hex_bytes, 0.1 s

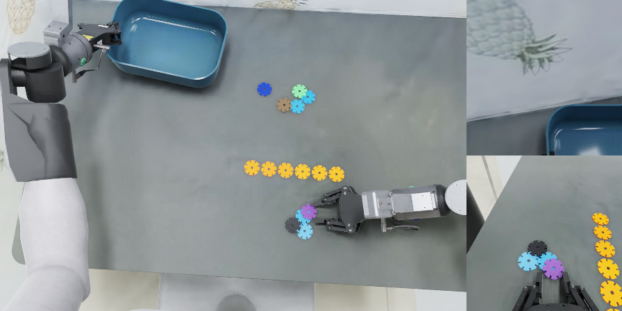R 171 841 99, -84 54 -3, -6 -4 100, 26. L -252 774 475, 22 67 71, 97 -7 -23, 3. Camera 854, -1 97 25, 100 1 0

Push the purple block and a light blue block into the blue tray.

81C8057E8800800800A067D08077C6800800800FFF
